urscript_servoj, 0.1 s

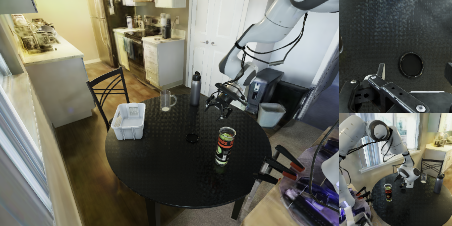R joints -20 49 6 -109 60 138 11, 576 -35 190, 16 62 -77, 96 9 27, 87. Camera 64 635 752, 67 -50 -55, -60 -80 -1
servoj([-0.3572, 0.8638, 0.1029, -1.8992, 1.0507, 2.4168, 0.1879])
rq_move(2)

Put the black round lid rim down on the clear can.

servoj([-0.4271, 1.0460, 0.1433, -1.7232, 1.1450, 2.3236, 0.2784])
rq_move(1)
